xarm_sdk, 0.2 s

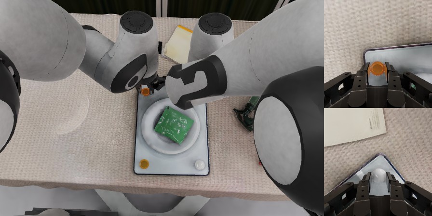R 455 -136 39, 0 0 -100, -58 -82 1, 27. L 447 29 38, 0 0 -100, -4 -100 0, 27. Camera 82 -50 825, 36 3 -93, 7 -100 0
right.set_servo_cartesian([454.6, -135.6, 38.8, 179.6, 0.1, -35.4])
right.set_gripper_position(268)
left.set_servo_cartesian([447.2, 28.7, 38.1, -179.9, 0.3, -2.5])
left.set_gripper_position(267)

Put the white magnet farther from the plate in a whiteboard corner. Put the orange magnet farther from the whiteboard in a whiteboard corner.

right.set_servo_cartesian([455.6, -136.6, 27.7, 179.6, 0.3, -35.5])
right.set_gripper_position(1)
left.set_servo_cartesian([450.0, 27.0, 28.1, -180.1, 0.2, -2.5])
left.set_gripper_position(0)
